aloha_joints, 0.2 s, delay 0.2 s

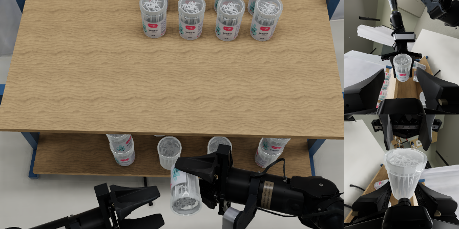R joints 24 77 -39 -72 -48 -17, 248 -14 282, 33 92 -20, 37 7 93, 47. L joints -21 62 -28 74 -54 10, 184 42 310, 30 -95 -6, -36 -6 -93, 65. Camera 5 20 989, 45 -2 -89, -5 -100 0
[-0.360, 1.085, -0.494, 1.284, -0.951, 0.178, 0.66, 0.421, 1.344, -0.678, -1.259, -0.843, -0.295, 0.47]

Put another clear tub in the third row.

[-0.354, 1.082, -0.488, 1.294, -0.948, 0.162, 0.67, 0.425, 1.343, -0.678, -1.246, -0.844, -0.291, 0.03]
